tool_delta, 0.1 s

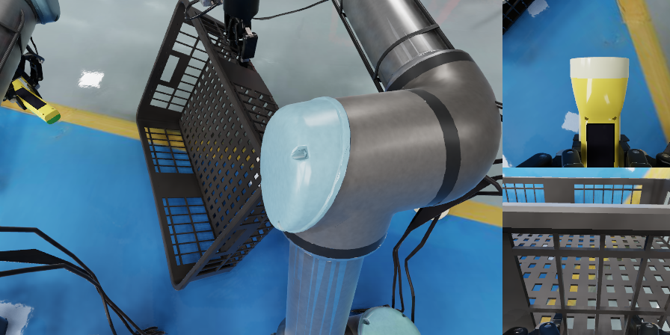R -18 450 653, -6 100 -3, -37 0 93, 59. L -508 511 561, -1 100 0, 57 1 82, 35. Camera 794, 3 81 59, 100 -3 0

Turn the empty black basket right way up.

R478499510500508499459 L500500500500500500465
